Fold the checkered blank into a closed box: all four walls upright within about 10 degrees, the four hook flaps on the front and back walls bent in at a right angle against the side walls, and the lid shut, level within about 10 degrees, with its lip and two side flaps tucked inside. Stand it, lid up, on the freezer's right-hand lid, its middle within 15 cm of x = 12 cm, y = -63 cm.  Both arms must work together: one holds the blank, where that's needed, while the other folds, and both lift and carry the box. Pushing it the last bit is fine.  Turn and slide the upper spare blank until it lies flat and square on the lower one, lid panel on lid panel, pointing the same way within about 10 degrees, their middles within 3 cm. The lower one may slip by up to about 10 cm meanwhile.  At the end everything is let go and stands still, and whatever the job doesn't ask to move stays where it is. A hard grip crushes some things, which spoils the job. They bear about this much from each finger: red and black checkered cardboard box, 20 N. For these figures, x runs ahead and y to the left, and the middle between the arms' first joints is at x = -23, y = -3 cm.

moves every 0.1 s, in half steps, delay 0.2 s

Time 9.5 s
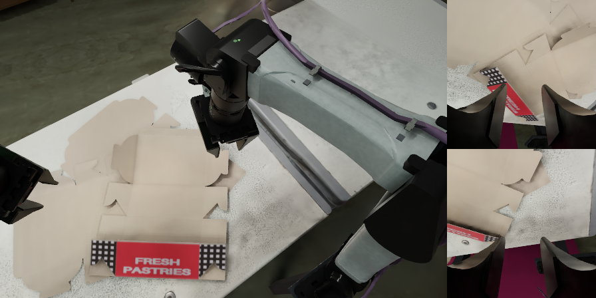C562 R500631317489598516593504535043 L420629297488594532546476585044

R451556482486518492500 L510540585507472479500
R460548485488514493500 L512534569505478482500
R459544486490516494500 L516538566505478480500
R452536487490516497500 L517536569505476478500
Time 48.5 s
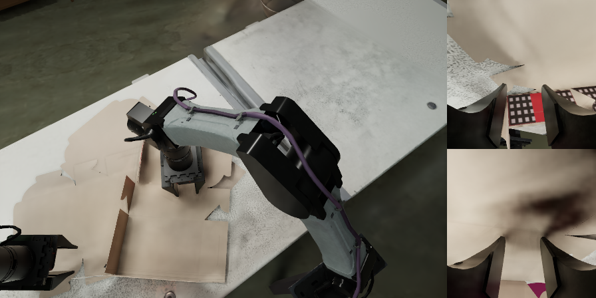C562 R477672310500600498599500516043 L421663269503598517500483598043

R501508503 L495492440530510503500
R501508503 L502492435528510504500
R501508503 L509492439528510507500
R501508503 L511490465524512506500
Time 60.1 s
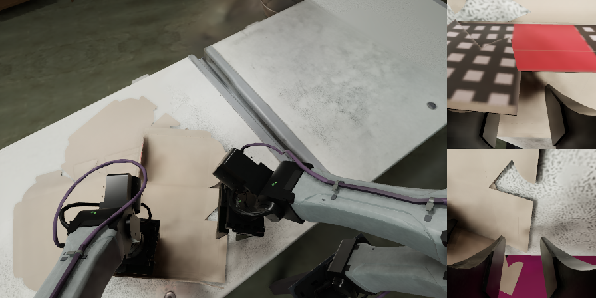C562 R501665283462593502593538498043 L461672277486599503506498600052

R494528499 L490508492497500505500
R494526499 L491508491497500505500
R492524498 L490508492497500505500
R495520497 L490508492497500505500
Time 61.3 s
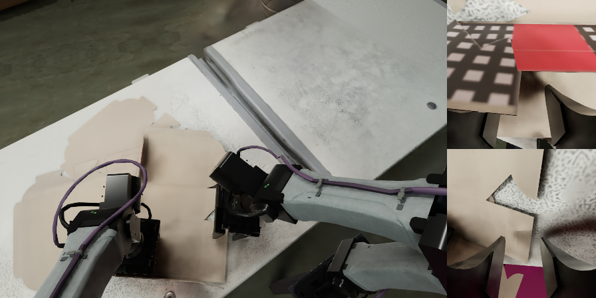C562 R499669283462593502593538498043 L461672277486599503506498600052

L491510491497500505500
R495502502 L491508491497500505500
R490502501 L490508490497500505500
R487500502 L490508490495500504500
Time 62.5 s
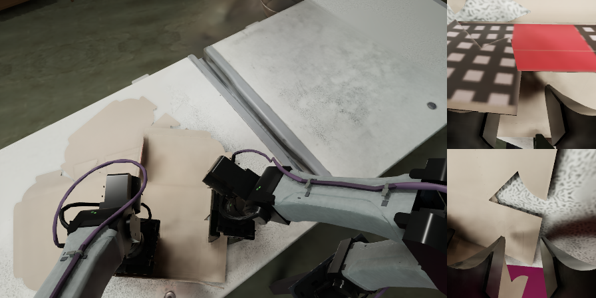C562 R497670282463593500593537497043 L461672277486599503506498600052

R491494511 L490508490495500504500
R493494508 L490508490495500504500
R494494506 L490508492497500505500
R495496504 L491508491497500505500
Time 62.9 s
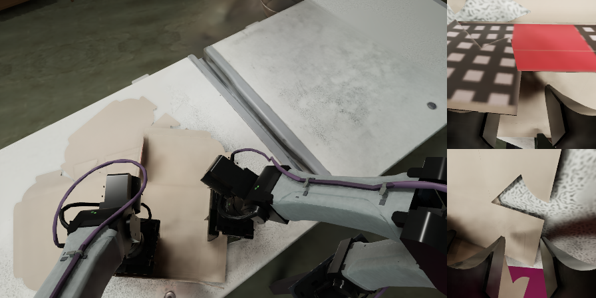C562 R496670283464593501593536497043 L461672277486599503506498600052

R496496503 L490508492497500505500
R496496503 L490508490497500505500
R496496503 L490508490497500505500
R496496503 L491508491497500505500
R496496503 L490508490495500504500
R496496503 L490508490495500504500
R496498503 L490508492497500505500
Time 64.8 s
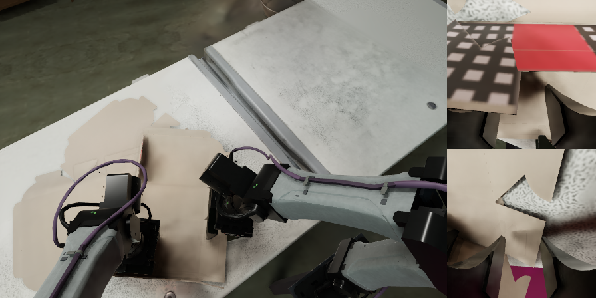C562 R496669283464593501593536497043 L461672277485599503506498600052

R501462498 L491508491495500504500
R515488494 L491508491
R534520485494500494500 L491508491495500504500
R531538481491500491500 L491508491
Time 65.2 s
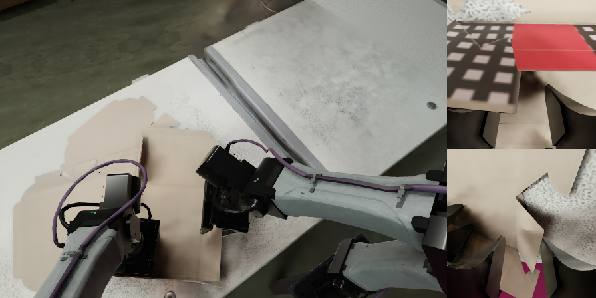C562 R492663285460591504591541498043 L461672277485599503506498600052

R521544479492498489500 L491508491
R509534484494500490500 L491508491
R507526483494500490500 L491508491495500504500
R502502485495500493500 L491508491495500504500
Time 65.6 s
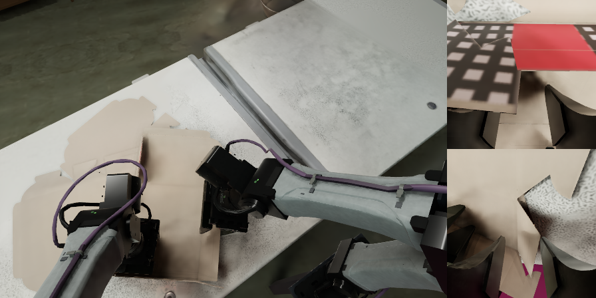C562 R492665285460591504591541498043 L461672277485599503506498600052

R497482489494500494500 L491508491
R491474491495502493500 L491508491495500504500
R497476485492502489500 L491508491
R503488479490502485500 L491508491
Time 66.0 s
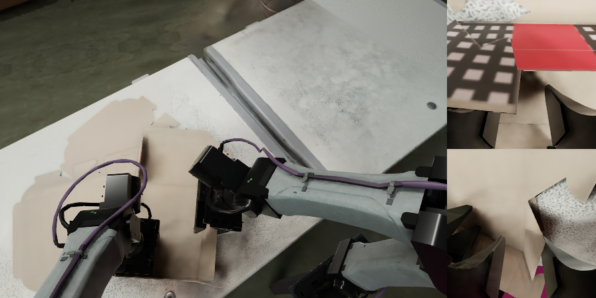C562 R488662286457590504590543500043 L461672277485599503506498600052

R504498477487502482500 L491508491
R510510478488502480500 L491508491495500504500
R514518478490502481500 L491508491
R523522479489504482500 L491508491
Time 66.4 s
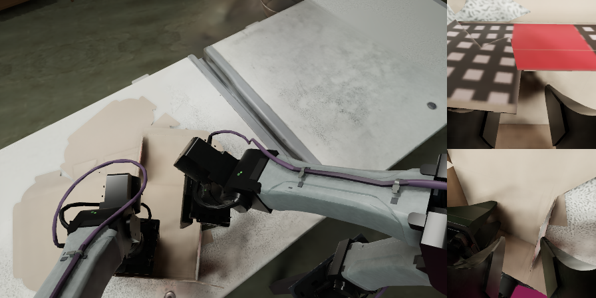C562 R482656287455589505589545501043 L461672277485599503506498600052

R524522481489504482500 L491508491495500504500
R521520482491502483500 L491508491
R521520482491502483500 L491508491
R524520481493502484500 L491508491
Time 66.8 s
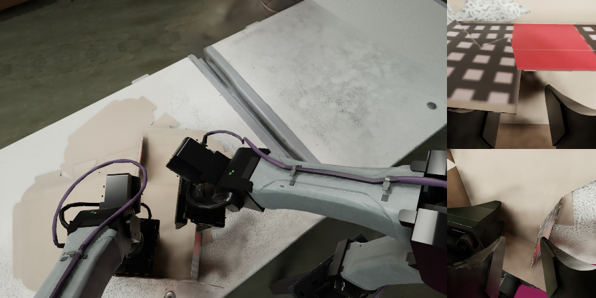C562 R480656286456590504590544500043 L461672277485599503506498600052

R529522482491502483500 L491508491495500504500
R530522483491502483500 L491508491495500504500
R530522483491502483500 L491508491
R530522483493502484500 L491508491
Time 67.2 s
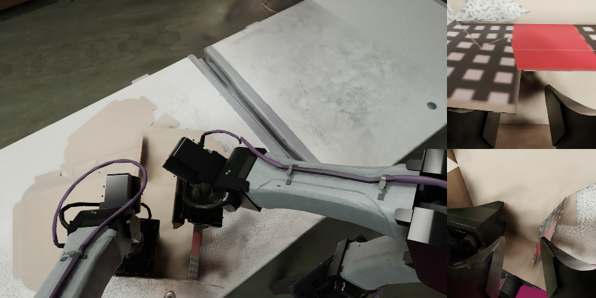C562 R479656286457590504590544500043 L461672277485599503506498600052

R528520483493500487500 L491508491
R523516488494500490500 L491508491
R517514491495500493500 L491508491
R513512493497500494500 L491508491
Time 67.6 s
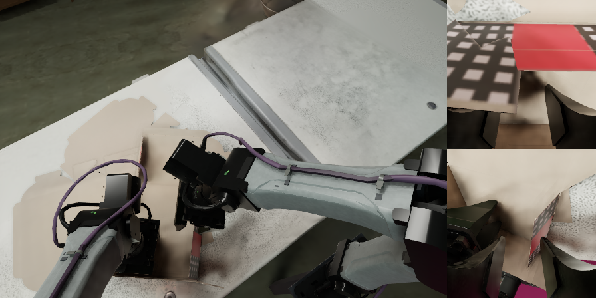C562 R481657285460592503592540498043 L461672277485599503506498600052

R509510496 L491508491
R506506497 L491508491495500504500
R504504497 L491508491
R503504499 L491508491
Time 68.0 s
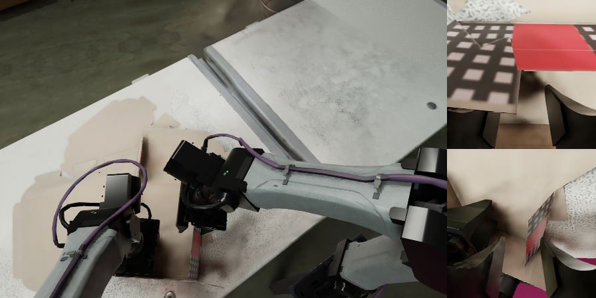C562 R482658284462593502593538498043 L461672277485599503506498600052

L491508491
L491508491
L491508491
L491508491
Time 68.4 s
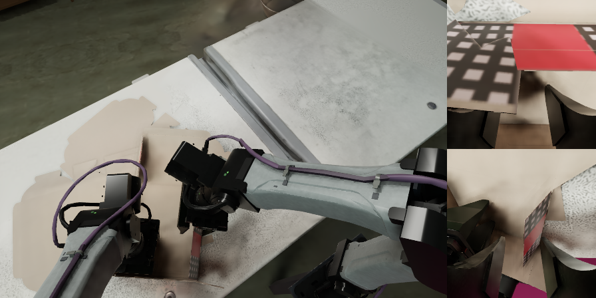C562 R483658284463593501593537498043 L461672277485599503506498600052

R511514501 L491508491
R522530501 L491508491
R534526501 L491508491
R528506507504500509500 L491508491
R512484516507498513500 L491508491
R500472516509496517500 L491508491495500504500
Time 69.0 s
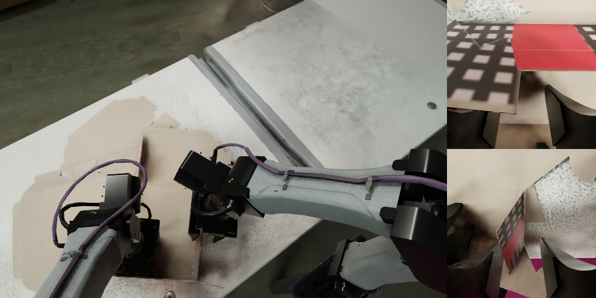C562 R490665282469595499595531496043 L461672277485599503506498600052

R489472515507496516500 L491508491
R490476510507496513500 L491508491
R488458509505496512500 L491508491
R488436509505496512500 L491508491
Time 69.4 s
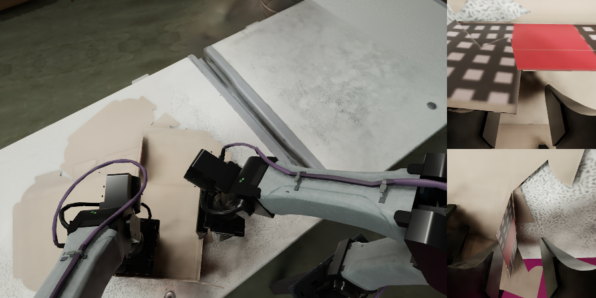C562 R492665282468595500595532495043 L461672277485599503506498600052

R507414483502508501500 L491508491495500504500
R526400457497518489500 L491508491
R541408436496524479500 L491508491
R551428425493524471500 L491508491
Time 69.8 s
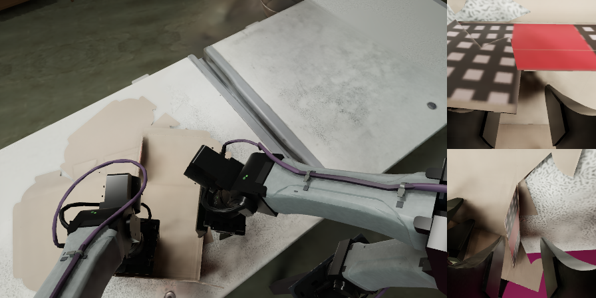C562 R492659282467595501594533494043 L461672277485599503506498600052

R551450441495522472500 L491508491
R545466440498514471500 L491508491
R537474434501504473500 L491508491
R525476438503498479500 L491508491
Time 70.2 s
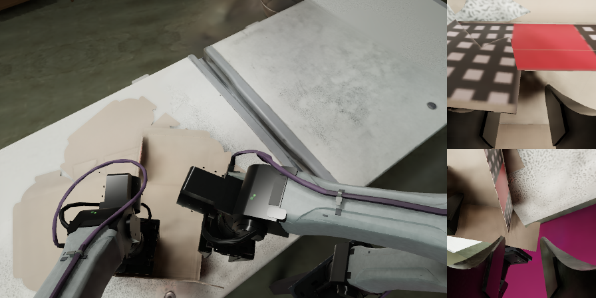C562 R498650270479598499597520488043 L461672277485599503506498600052

R522480437503496479500 L491508491495500504500
R523484435505494475500 L491508491
R520486440504494477500 L491508491
R515516465503500486500 L491508491
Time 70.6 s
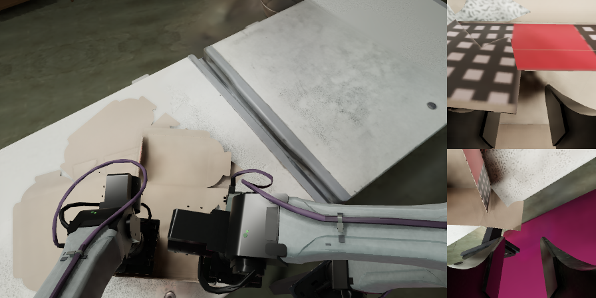C562 R502649258491600499599508493043 L461672277485599503506498600052

R510546494504506493500 L491508491495500504500
R508546507503506495500 L491508491
R499534531 L491508491
R484514557502502508500 L491508491
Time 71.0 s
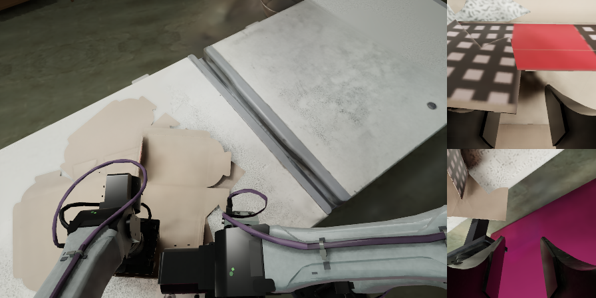C562 R505653251501600499600499496043 L461672277485599503506498600052

R485512581503500520500 L491508491
R490518588503494527500 L491508491
R479522578506488538500 L491508491
R461514565506486547500 L491508491
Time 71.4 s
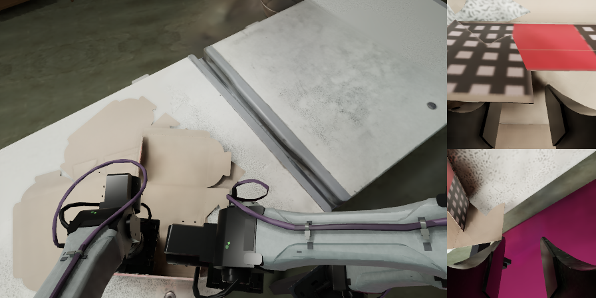C562 R506658259501600499600499490043 L461672277485599503506498600052

R454504541505484544500 L491508491
R444498531506486542500 L491508491
R440494521504486541500 L491508491
R442494522504490539500 L491508491
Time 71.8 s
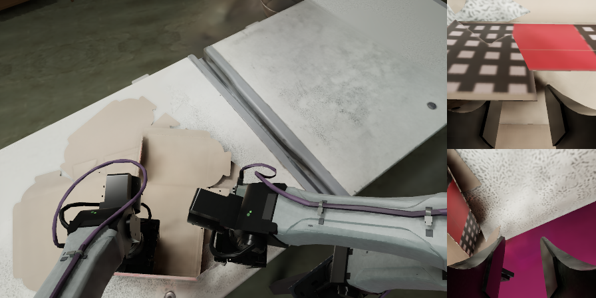C562 R505663269489599501599511492043 L461672277485599503506498600052

R445490520503492536500 L491508491
R449486517503492531500 L491508491
R452486512503494527500 L491508491
R455486511502494524500 L491508491
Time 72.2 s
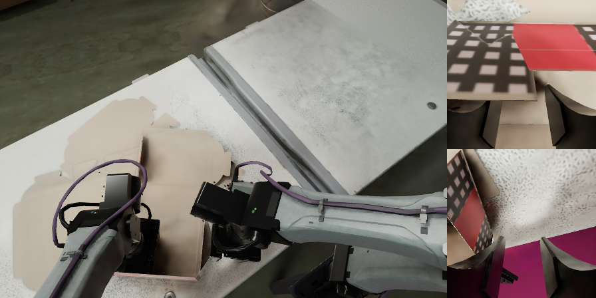C562 R501665272478598502597522494043 L461672277485599503506498600052

R461488508500494521500 L491508491
R464490507500494516500 L491508491
R467490507499496513500 L491508491
R469488506500496512500 L491508491
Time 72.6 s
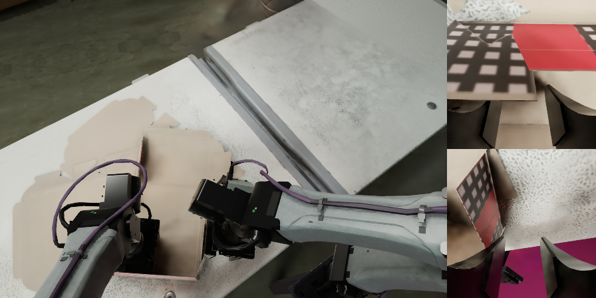C562 R497664273472596502596528496043 L461672277485599503506498600052

R472484505501496514500 L491508491
R472482505501496514500 L491508491
R472482505501496514500 L491508491
R475482504501496514500 L491508491
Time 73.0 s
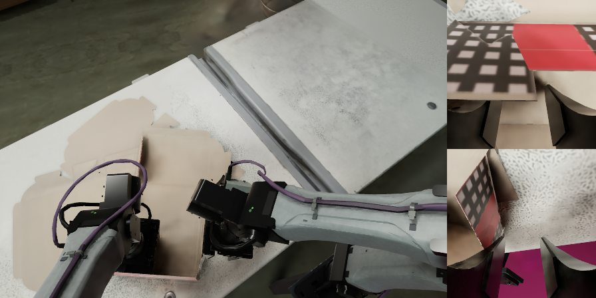C562 R496665273472596502596528496043 L461672277485599503506498600052

R475482504499496513500 L491508491
R476484505500496512500 L491508491
R481486505501498510500 L491508491
R485486506502498505500 L491508491
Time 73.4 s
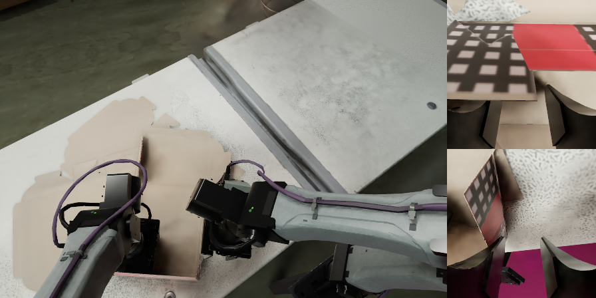C562 R495665273470595501595530496043 L461672277485599503506498600052

R488488505 L491508491
R493492505 L491508491
L491508491
L491508491
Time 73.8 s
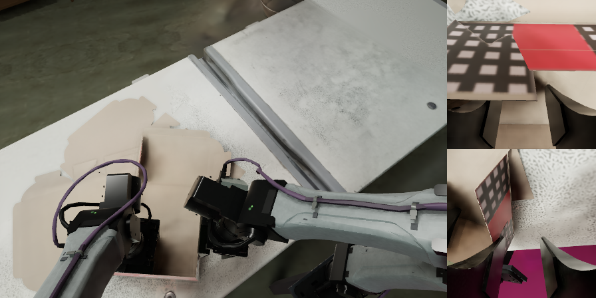C562 R493663273466594501594534498043 L461672277485599503506498600052

L491508491
L491508491
L491508491
L491508491
L491508491
L491508491
L491508491
L491508491
L491508491
L491508491
L491508491
L491508491
R524498506501500503500 L491508491
R544494515501500507500 L491508491
R547494540501500507500 L491508491
R539496558 L491508491
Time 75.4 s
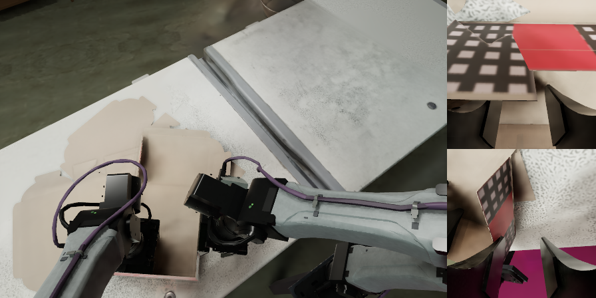C562 R493663275465594502594535497043 L461672277485599503506498600052

R525502569497492501500 L491508491
R515504547497490498500 L491508491
R508500548497488501500 L491508491
R507502550499488502500 L491508491
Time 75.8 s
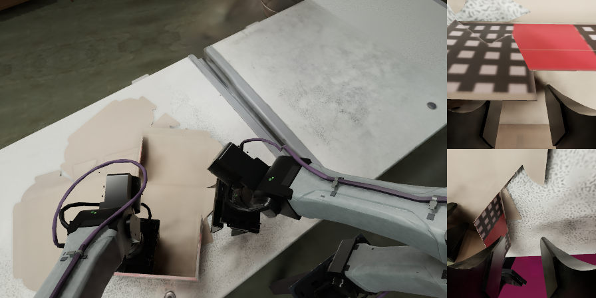C562 R499662287463593505593537493043 L461672277485599503506498600052

R510504556497490501500 L491508491
R509504546497492501500 L491508491
R506508531497490501500 L491508491
R504512521497490501500 L491508491
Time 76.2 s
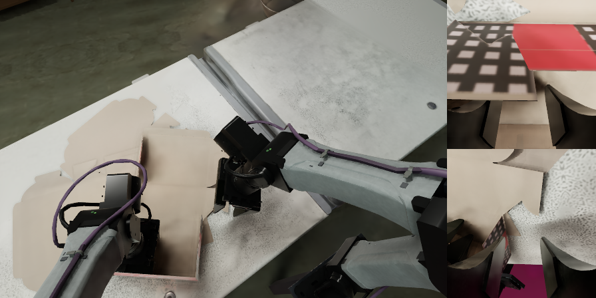C562 R500662297463593504593537494043 L461672277485599503506498600052

R504514518496492500500 L491508491
R502512517497494501500 L491508491
R498508515 L491508491
R498506512 L491508491
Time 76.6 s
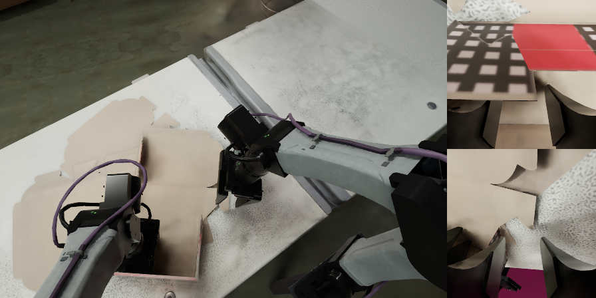C562 R501664302464593503593536496043 L461672277485599503506498600052

R498508512 L491508491
R496506516 L491508491
R496506516 L491508491
R493504512 L491508491
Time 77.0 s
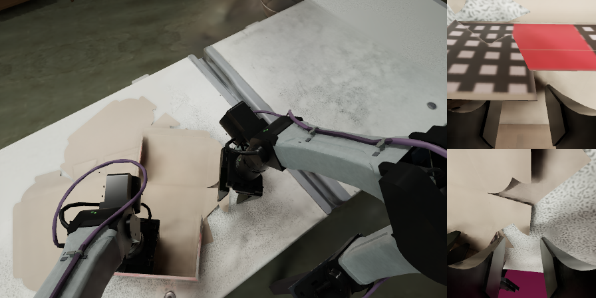C562 R502666304465593502593536497043 L461672277485599503506498600052

R492502507 L491508491
R491500504 L491508491
R491498504 L491508491
R491498504 L491508491
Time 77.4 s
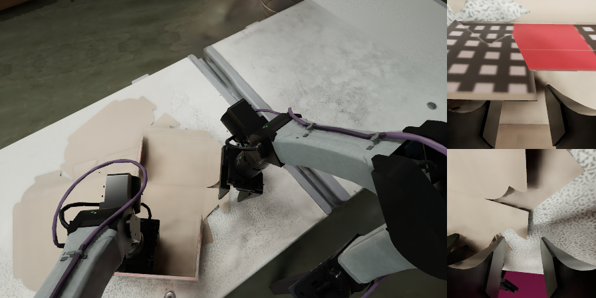C562 R503666305465594501594535497043 L461672277485599503506498600052

R491500504 L491508491
R492500502 L491508491
R494500503 L491508491
R496500503 L491508491
L491508491
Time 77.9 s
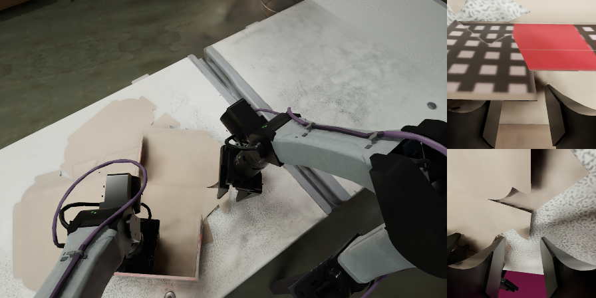C562 R502666306464593501593536498043 L461672277485599503506498600052

L491508491
L491508491
L491508491
L491508491
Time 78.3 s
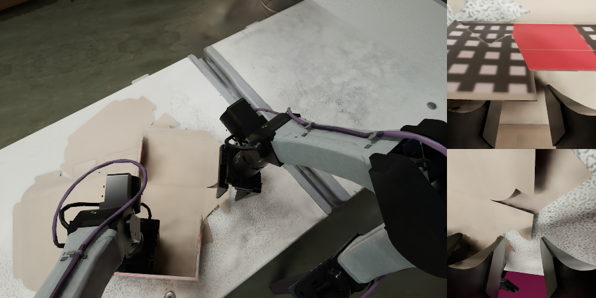C562 R501666306463593501593537498043 L461672277485599503506498600052

R500506500 L491508491
R498512499 L491508491
R498516499 L491508491
R499516497 L491508491
R498516495 L491508491
R499520493 L491508491
R500518491 L491508491
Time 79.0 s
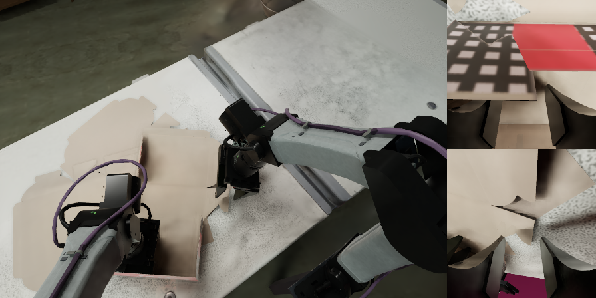C562 R500668307462593502593538498043 L461672277485599503506498600052

R502516488 L491508491
R505512487 L491508491
R506510485 L491508491
R508510486 L491508491
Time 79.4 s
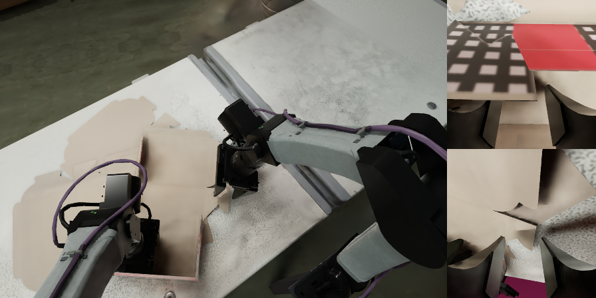C562 R500669308462592502592538498043 L461672277485599503506498600052

R509510484 L491508491
R508510486 L491508491
R506508490 L491508491
R501502494 L491508491
